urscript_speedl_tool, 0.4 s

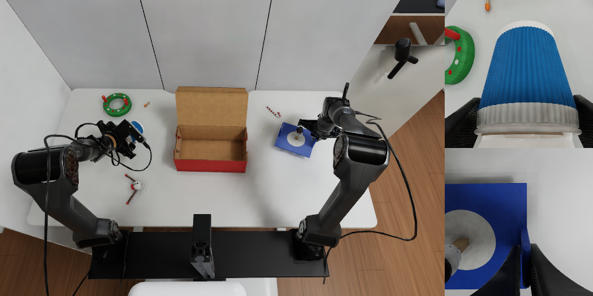R 358 851 506, 8 99 10, 92 -3 -39, 6. L -346 848 506, 6 76 64, 68 44 -59, 73. Camera 933, 1 88 48, 100 -1 0

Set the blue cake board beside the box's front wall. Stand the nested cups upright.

speedl(in_tool([-0.175, -0.127, -0.037, 0.28, -0.04, -2.05]), a=5) # right
rq_move(255) # right
speedl(in_tool([0.013, -0.025, 0.007, -0.18, -0.62, 2.00]), a=5) # left
rq_move(85) # left
